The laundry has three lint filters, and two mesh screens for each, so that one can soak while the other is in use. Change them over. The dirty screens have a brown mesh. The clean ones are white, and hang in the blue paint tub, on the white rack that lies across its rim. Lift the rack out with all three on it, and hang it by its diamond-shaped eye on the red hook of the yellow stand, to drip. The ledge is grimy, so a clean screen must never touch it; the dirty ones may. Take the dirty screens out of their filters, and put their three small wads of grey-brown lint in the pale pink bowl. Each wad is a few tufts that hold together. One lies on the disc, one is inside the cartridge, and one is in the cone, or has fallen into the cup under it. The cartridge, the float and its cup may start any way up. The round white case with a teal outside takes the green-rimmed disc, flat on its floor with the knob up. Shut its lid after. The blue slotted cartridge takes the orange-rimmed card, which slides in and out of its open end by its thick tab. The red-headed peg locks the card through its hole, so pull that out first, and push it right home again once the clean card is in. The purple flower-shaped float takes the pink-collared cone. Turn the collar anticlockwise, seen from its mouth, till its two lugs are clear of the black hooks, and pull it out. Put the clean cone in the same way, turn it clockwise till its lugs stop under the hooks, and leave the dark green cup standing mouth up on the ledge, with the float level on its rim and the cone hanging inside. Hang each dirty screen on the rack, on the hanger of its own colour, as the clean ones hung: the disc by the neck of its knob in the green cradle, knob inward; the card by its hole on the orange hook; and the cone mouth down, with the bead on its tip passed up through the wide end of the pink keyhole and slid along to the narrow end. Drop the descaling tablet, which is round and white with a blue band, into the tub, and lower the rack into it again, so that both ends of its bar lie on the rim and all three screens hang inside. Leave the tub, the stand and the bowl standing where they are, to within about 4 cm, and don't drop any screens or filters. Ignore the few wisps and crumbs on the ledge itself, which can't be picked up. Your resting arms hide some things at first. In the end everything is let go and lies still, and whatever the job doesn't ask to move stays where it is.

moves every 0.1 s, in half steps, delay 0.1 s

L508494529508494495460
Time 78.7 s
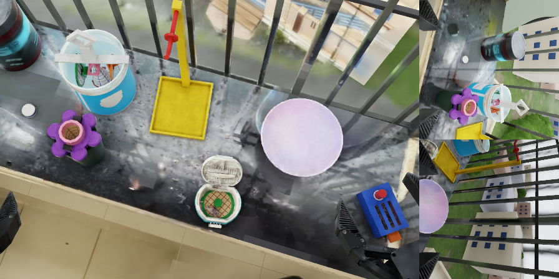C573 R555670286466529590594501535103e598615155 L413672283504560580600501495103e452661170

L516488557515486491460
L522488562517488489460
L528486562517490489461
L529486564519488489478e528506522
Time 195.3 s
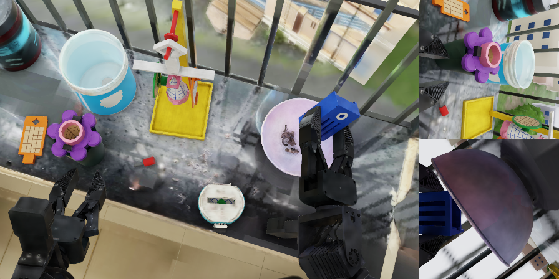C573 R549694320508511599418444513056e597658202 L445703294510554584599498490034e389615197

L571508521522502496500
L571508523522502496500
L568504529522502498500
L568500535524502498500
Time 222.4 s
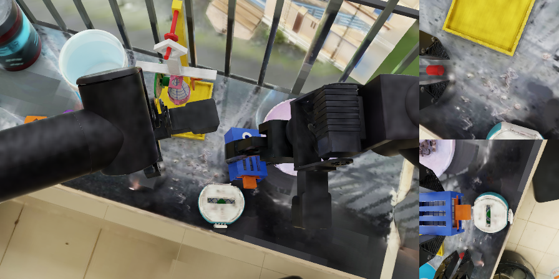C573 R512698300460591508408460496056e609643257 L469722304500600500522500402030e423611258

L500500500500498500471
L502500500500500500479
L500500498500500500487
L500500498500500500487
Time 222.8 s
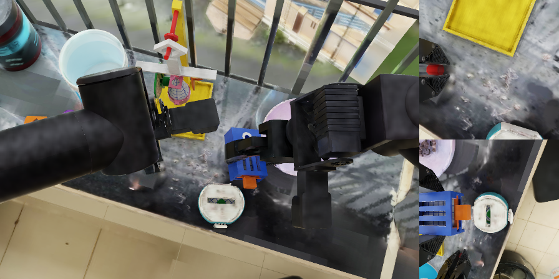C573 R512698300460591508408460496056e609643256 L469722304500600500522500403014e423611258

L500500500500500500487
R492474471501492510490 L502470498
R486450443503484518490 L504442496500500498490
R499470434501480518490 L514422497501502490490
R510502439499482514490 L517422491497502484490
R518518445499484512490 L517426487497502482490
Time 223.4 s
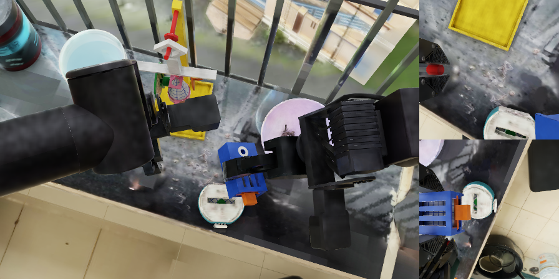C573 R510692290449586504414450486056e614641253 L472713301504600497522497402014e419607257

R511512465500490506490 L521428487497502480490
R509506487 L525428484497502480490e460484471
L523428484497502480490e462488469
L515456489499502486490
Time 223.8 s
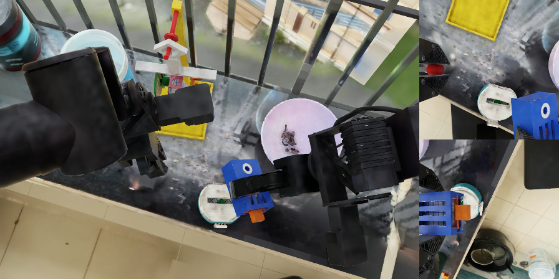C573 R512694285446584501417447481056e618640250 L476699296518598494519490402014e412602252

L519460487497502486490
L533446484497502480490
L539434487500502474490
L545442489498502472490
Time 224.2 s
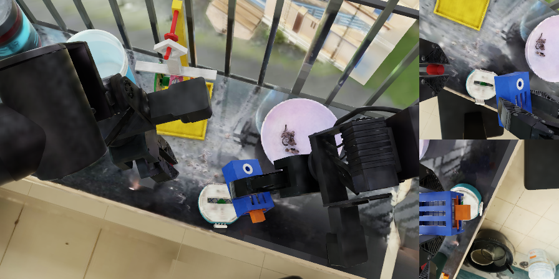C573 R512694285446584501417447481056e618640250 L482690292531595490516485402014e407600248

L553450490496504472490
L547464491498504476490
L552476498498502476490e499530492
L564482501494502471490e506542496
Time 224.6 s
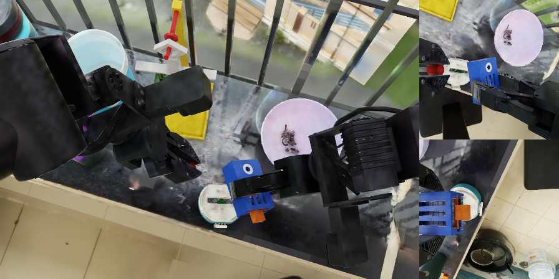C573 R512694285446584501417447481056e618640250 L492681290548587488510481402015e405601245

L556490500494502475490
L556502504494502477490
L561504510492502475490
L559508510492502477490
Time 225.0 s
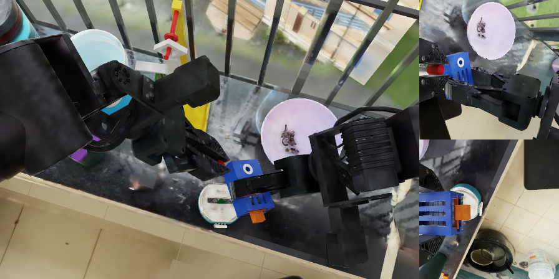C573 R512694285446584501417447481056e618640250 L504679291562577483504476403015e407608245

L534506506495500488490
L528504506497500490490
L529502510497502488490
L529504508497502490490
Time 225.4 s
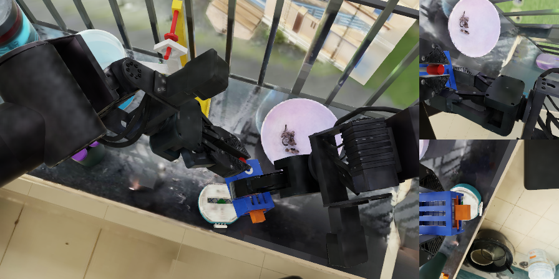C573 R512694285446584501417447481056e618640250 L512680292569569480500472404015e410613247

L525504508497500492490
R492496497 L526500506499500492490e516524503
R488494495 L526498504499502492490e514522501
R486492493 L524498502499502492490
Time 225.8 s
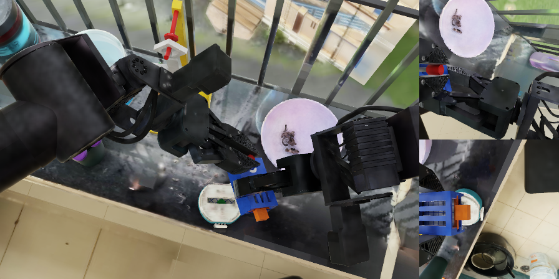C573 R514695286448585502416449482056e619640250 L516681294573565478498469405015e413616248

R488492495 L516504501
L512502505498500496490
L514500507498500494490
L508500505
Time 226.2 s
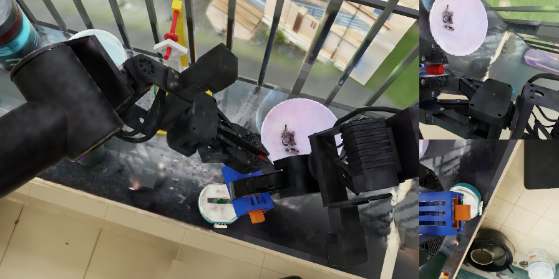C573 R512693285446584501417447481056e618640250 L519681294575562477496468405014e415619249

L504500502
hold
L502498502
L500498504
L500498504
hold
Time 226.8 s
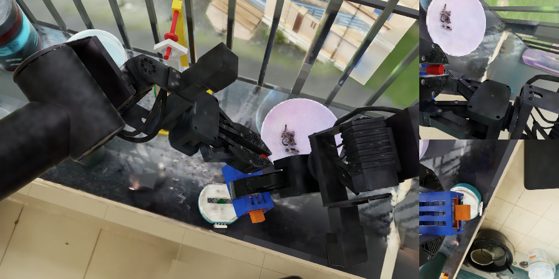C573 R512693285446584501417447481056e618640250 L520681294576561476496468405014e416620249

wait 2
L500502502500498494490
L502506502501496486490
L494516498499496490490
L490520493
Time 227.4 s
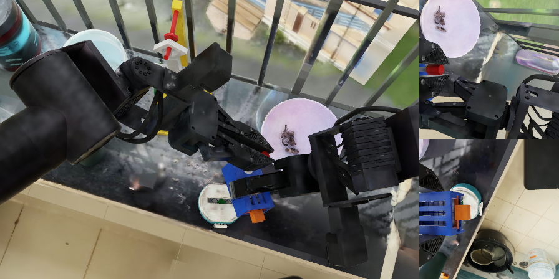C573 R512693285446584501417447481056e618640250 L520681295580556478495469405015e415621247

L492514495
L492514495
L492514495
L492514493
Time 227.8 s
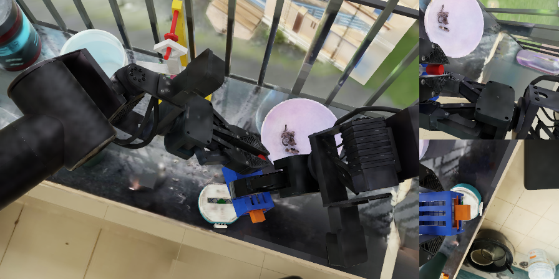C573 R512694285446584501417447481056e618640250 L519683294580556478496469405015e415623246

L490514495
L490516495
L492516495
L492516493
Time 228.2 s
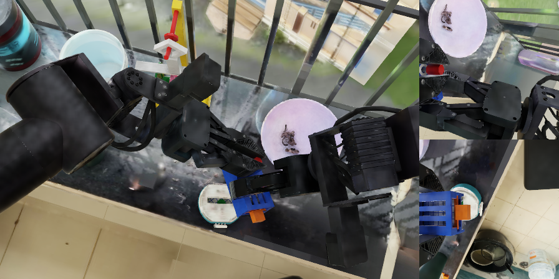C573 R512694285446584501417447481056e618640250 L518685294580555478495469405015e414623245

L490516493
L488518493
L490516495
L492516495
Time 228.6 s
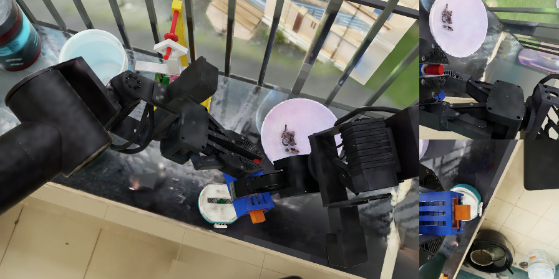C573 R512694285446584501417447481056e618640250 L518686293581555478495470405015e414624245

L492514495
L492514495
L492514495
L492514495
L492514497
L492514497
L498504500
L504494502
L510486505
L514476507
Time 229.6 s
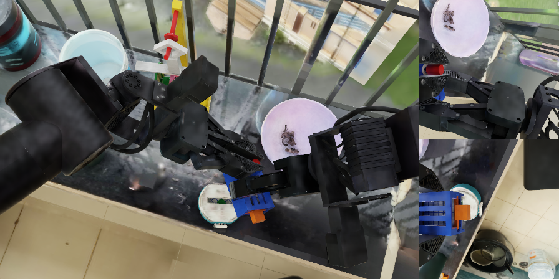C573 R512694285446584501417447481056e618640250 L518686293580556478496468405015e414624245

L518470507
L524462508
R500504496 L522464506502502494490
R500504494 L522468504505504492490
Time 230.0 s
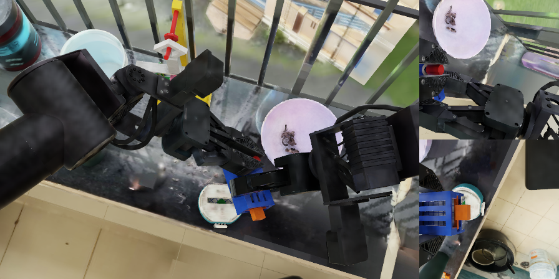C573 R512693286446584502417447481056e618640250 L518685294579558478498467406014e415623246

R501506492 L522470502505504492490
R499506492 L520470501503502492490
R499506492 L520470501503502492490
R499506492 L520470501503502492490
R499506492 L520470501502504494490
R499508490 L520470501502504494490
R499508490 L520472501503502492490
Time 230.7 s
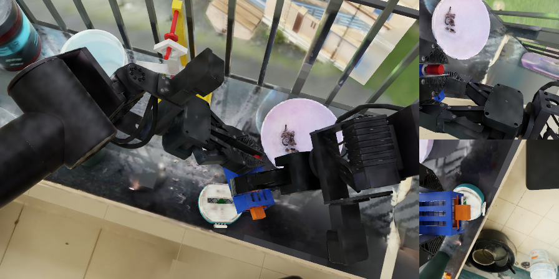C573 R512693286446584502417447481056e618640250 L518685295578558478498467406014e415622247

R499508490 L520472499503502492490
R499508490 L520472499503502492490
R499506490 L520472499503504492490
R499506490 L520472499503504492490
R499508490 L518472499503504492490
R498506494 L508488499
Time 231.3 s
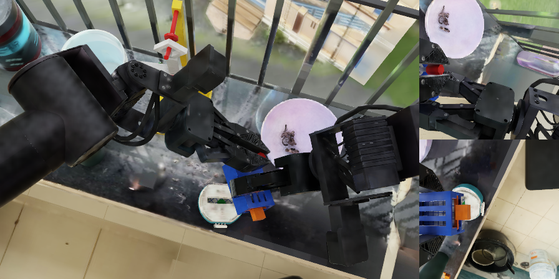C573 R512693285446584502417447481056e618640250 L520682295580556478496468405014e415622247

R502504498 L502496500
hold
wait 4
L496500500500498496490
L492500499501498490490
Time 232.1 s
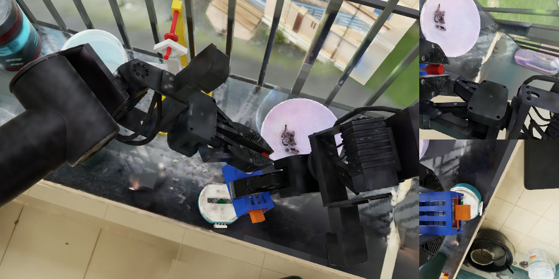C573 R512693285446584501417447481056e618640250 L521681295581555478495469405015e415622247

L488510497501498492490
L488520495
L490518495
L492514497
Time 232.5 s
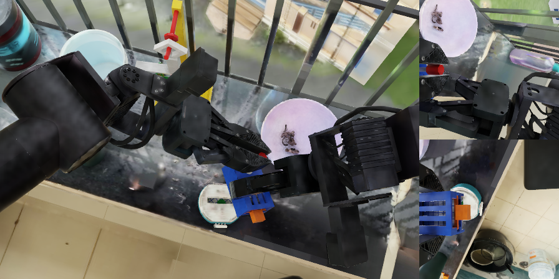C573 R512694285446584501417447481056e618640250 L520681295583551479494470405015e414624245

L492516495
L490516495
L490518493
L492516495
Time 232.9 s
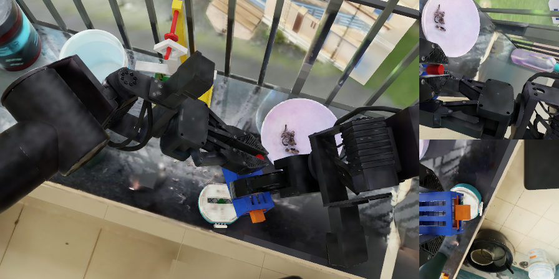C573 R512694285446584501417447481056e618640250 L519682294583551479494470405015e413624244

L490518495
L488518495
L488518495
L490516495
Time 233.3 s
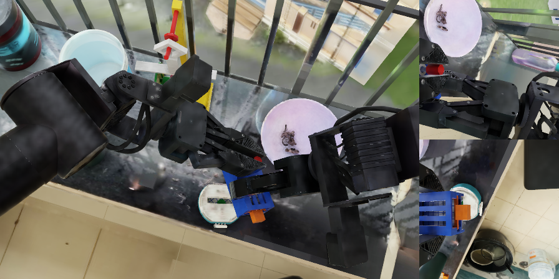C573 R512694285446584501417447481056e618640250 L518684294583551479494470405015e413625243

L490518495
L490518495
L488520495
L490516495
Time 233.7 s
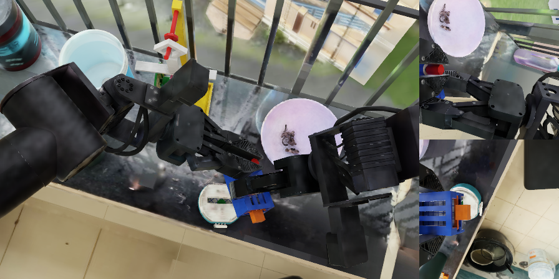C573 R512694285446584501417447481056e618640250 L517686293583551479494470405015e413625243

L492512497
L494510498
L494510498
L494510498
L494510498
L494508498
L494508500
L494508500
L494508500498498502518
L496506500498498502518
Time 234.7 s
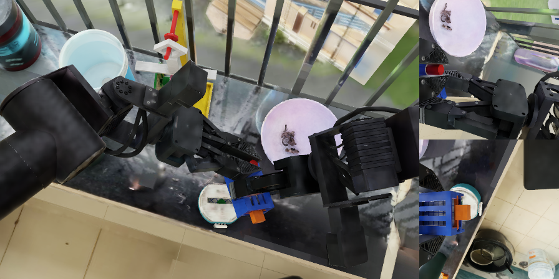C573 R512694285446584501417447481056e618640250 L517686293583551479494470405015e413626242

L496506500500500502516
L498504498500500500507
R498496504 L500502496
R498496504 L500502496
